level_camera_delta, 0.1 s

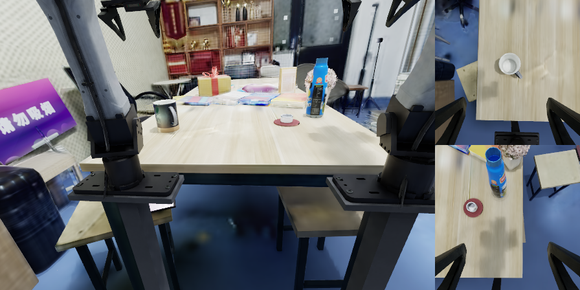R 375 -58 571, 6 87 49, 100 -2 -8, 98. L -210 -74 622, 4 88 47, 99 1 -11, 98. Camera 231, -2 40 92, 100 6 0

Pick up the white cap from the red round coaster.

R492521524502498500495
